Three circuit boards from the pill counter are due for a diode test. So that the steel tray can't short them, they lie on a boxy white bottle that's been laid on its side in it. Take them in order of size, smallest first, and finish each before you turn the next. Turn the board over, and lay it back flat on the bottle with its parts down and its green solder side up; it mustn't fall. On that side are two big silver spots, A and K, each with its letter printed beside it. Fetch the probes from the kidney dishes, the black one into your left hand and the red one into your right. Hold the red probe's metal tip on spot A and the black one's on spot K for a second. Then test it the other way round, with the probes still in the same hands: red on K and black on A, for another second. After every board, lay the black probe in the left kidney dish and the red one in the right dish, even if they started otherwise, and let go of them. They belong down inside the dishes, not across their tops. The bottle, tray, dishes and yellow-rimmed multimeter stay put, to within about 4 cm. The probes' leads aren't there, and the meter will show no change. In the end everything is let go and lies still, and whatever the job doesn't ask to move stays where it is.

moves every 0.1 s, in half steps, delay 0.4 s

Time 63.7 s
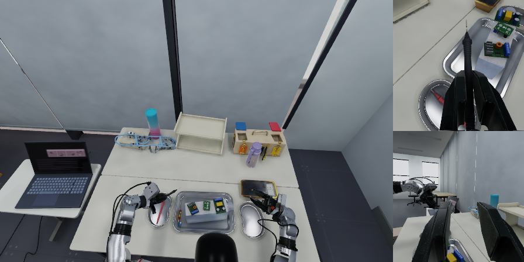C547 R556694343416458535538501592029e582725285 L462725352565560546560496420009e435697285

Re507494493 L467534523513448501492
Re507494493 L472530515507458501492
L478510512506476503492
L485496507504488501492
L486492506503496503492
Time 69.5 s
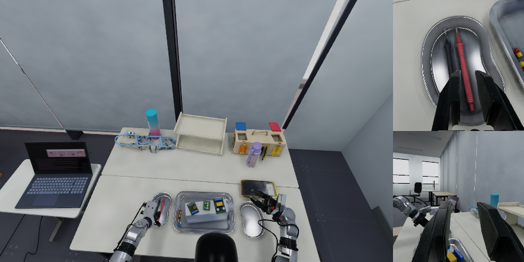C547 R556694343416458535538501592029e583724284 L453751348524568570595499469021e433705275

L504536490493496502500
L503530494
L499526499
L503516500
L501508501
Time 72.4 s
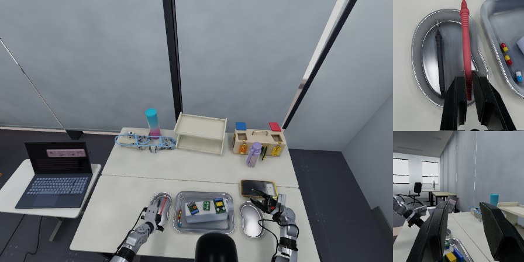C547 R556695343416458535538501592035e583724285 L459744344534559573593492463009e433704271

R396422519483474553500 L569414506539550460493
R396426516481472551500 L583416500526548453493
R403434515484474546500 L593418498516546446493
R424450510488480536500 L605420495504546440493
R441462507491484527500 L609424493497546439493
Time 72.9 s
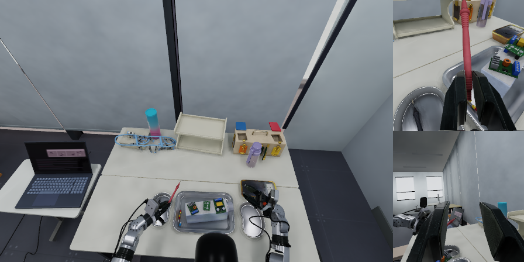C547 R543686347426441532528516595035e576727290 L473721349573514567568493427009e435710274

R468476502496490513500 L613426492493546441493
R483486498500494506500 L614426493493546441493
R491492497 L607430495493544444493
R493494496 L602436495493542446493
R493494496 L581450497495532459493
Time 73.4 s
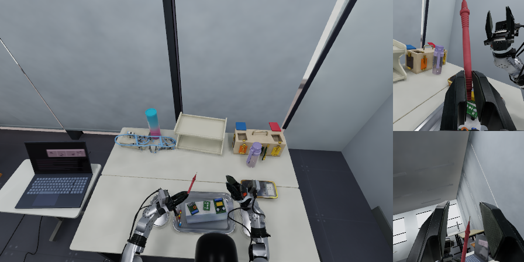C547 R528676350439426530510531595035e564730297 L497700349588471537532478408009e443720288

R493494496 L561460497497524469493
R494494494 L532478498498514484493
R496496496 L517490497500508492493
R497498497 L507496496
L507494493
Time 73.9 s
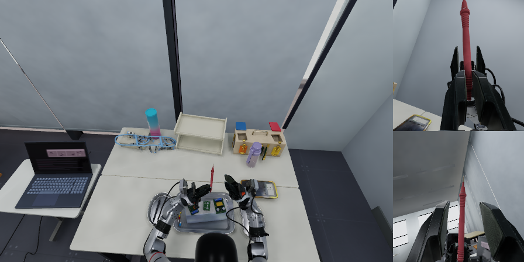C547 R528676350440426530510530595035e563730298 L518686348578439516496470405009e459726302

L507494493
L505494491
L504494493
L503496494
L503496497
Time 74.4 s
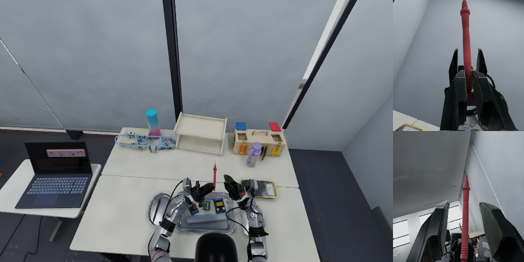C547 R527675350440426529509530595035e563730298 L519685349576437515493469405009e462726304

hold
hold
hold
hold
R479502502497500500500
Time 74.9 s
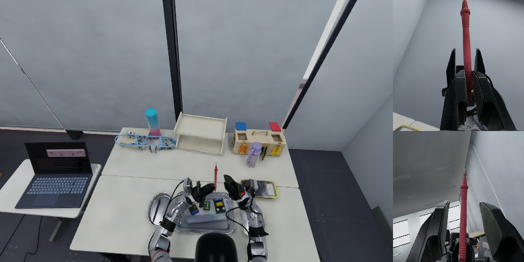C547 R527675350440426529509530595035e562730298 L520684348576436513492470405009e462726304

R456506502493498499500
R449506504494500497500
R456506505
R475504503
R489504503
R496504504
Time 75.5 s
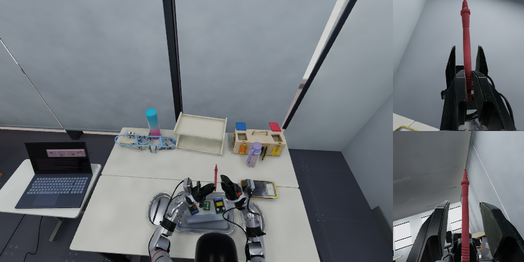C547 R522675349440426530506533594035e560731299 L520684348576436513492470405009e462726304

R497504503
R497504503
R500504503
hold
hold
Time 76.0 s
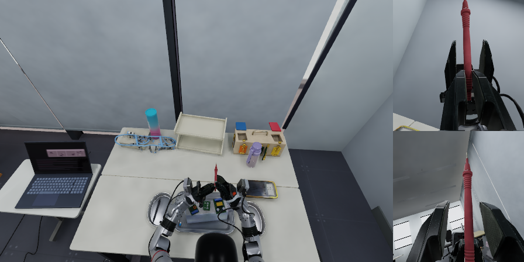C547 R519675350439426530507533594035e558731299 L520684348576436513492470405009e462726304

R501502501500500500464
R501502501499500501464
R500500500500500500480
R499500499500500500492
R500500500500500500492
